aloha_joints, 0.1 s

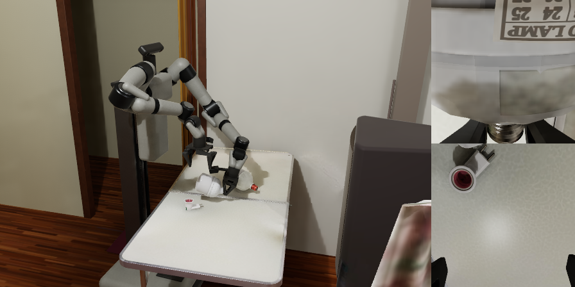R joints -55 74 -74 -141 -6 59 -57, 314 -193 236, 2 -3 -100, 100 -4 2, 89. L joints -32 8 -52 -64 -47 -37 -78, 384 -48 53, -27 -11 -96, -26 97 -4, 27. Camera 922 -1650 914, -32 88 -34, 94 35 0
[-0.559, 0.131, -0.911, -1.124, -0.827, -0.651, -1.365, 0.30, -0.964, 1.288, -1.290, -2.456, -0.102, 1.032, -1.000, 0.99]

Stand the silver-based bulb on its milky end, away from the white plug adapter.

[-0.564, 0.135, -0.916, -1.133, -0.822, -0.644, -1.371, 0.00, -0.964, 1.288, -1.290, -2.456, -0.102, 1.032, -1.000, 0.99]
